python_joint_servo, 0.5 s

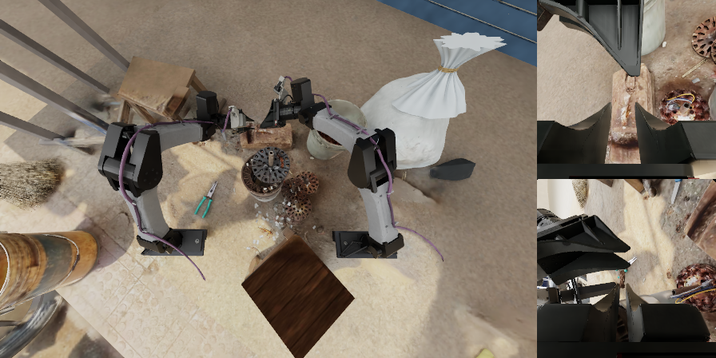R joints 28 149 120 -9 -46 36, 475 40 310, 15 89 -43, 35 -45 -82, 8. L joints -17 133 83 17 59 54, 486 88 295, 16 -95 -28, -91 -4 -40, 29. Camera 97 12 884, 24 0 -97, 1 -100 0
right.servo_j([0.490, 2.603, 2.099, -0.158, -0.796, 0.629])
right.gripper.move(0.008)
left.servo_j([-0.291, 2.317, 1.444, 0.296, 1.038, 0.942])
left.gripper.move(0.029)

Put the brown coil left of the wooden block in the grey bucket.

right.servo_j([0.310, 2.393, 1.985, -0.511, -0.596, 0.305])
right.gripper.move(0.000)
left.servo_j([-0.306, 2.340, 1.041, 0.869, 0.567, 0.489])
